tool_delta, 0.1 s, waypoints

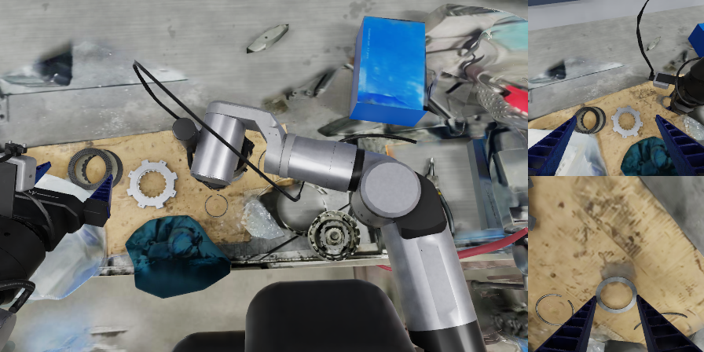R -69 912 260, -7 99 16, 61 -8 79, 53. L -296 660 182, 18 58 79, 98 -2 -21, 103. Camera 941, 0 97 26, 100 0 0

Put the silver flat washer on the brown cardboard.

R500500504500499501489
